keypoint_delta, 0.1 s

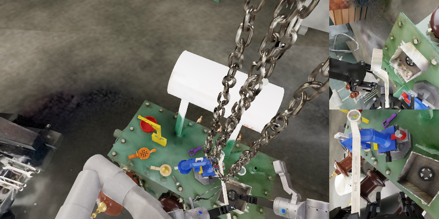R 290 923 174, -61 71 35, 77 63 6, 37. L 222 895 130, 74 61 27, -63 78 -3, 6. Camera 1107, 0 86 52, 100 0 0

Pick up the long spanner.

R494531460497483522501491522 L480468511498504497491514500
